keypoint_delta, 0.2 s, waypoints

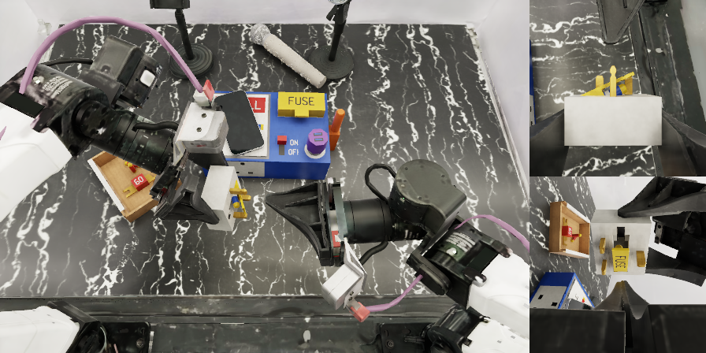R 16 476 179, -99 13 -3, -14 -97 19, 0. L -64 477 196, 84 50 -23, -17 -16 -97, 72. Camera 717, 0 91 42, 100 0 0

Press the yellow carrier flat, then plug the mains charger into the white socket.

L500500499507504540494491459
